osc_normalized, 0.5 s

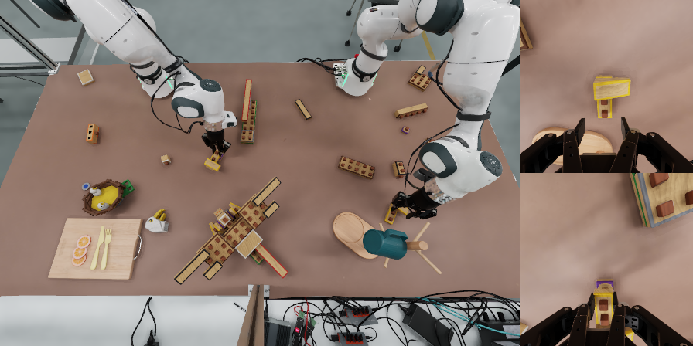R 400 -186 45, 24 -12 -96, 41 91 -1, 31. L 688 579 77, 22 -14 -97, 52 85 -1, 60. Camera 827 28 939, -34 -2 -94, 0 100 -2

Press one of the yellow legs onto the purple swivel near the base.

[-0.005, -0.002, -0.001, 0.000, 0.000, 0.000, 1.00, 0.000, 0.000, 0.000, 0.000, 0.000, 0.000, -0.33]
